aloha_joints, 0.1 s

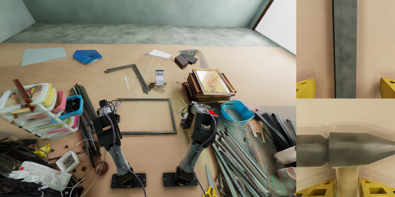R joints -19 116 78 -58 2 -23, 321 -265 14, -12 0 -99, 7 -100 -1, 18. L joints 24 117 77 -34 7 23, 401 306 14, 30 -1 -96, -1 -100 1, 59. Camera -81 62 850, 65 -4 -76, -3 -100 3
[0.417, 2.044, 1.345, -0.599, 0.129, 0.407, 0.64, -0.328, 2.029, 1.363, -1.011, 0.038, -0.393, 0.20]

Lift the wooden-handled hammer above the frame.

[0.417, 2.042, 1.351, -0.581, 0.133, 0.406, 0.64, -0.328, 2.027, 1.360, -1.008, 0.038, -0.393, 0.00]
